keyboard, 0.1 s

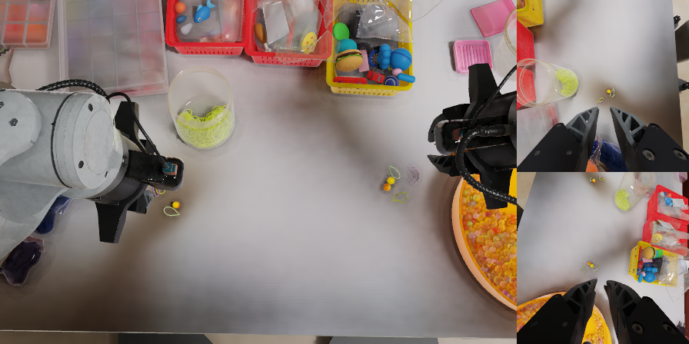R 211 700 247, -35 92 19, -10 -24 97, 17. L -131 732 211, 17 98 12, -12 14 -98, 17. Camera 827, 0 96 30, 100 0 0

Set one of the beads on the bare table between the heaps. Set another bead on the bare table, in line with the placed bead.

R> a4 f4 s1 q3 l2 x1 L> d5 f5 s1 k1 e4 j2 x1
